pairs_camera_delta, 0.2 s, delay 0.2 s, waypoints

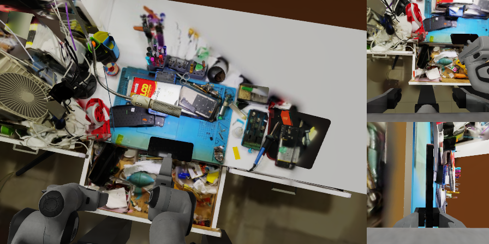R -62 157 1474, 16 -87 46, 7 -45 -89, 10. L -357 253 1187, 1 10 100, 99 16 -2, 78. Camera 1522, 0 -10 -99

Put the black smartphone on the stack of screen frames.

R: position x=+23 y=-9 z=-53 rotation rx=-0.2 ry=+0.0 rz=+0.1 grip=-6
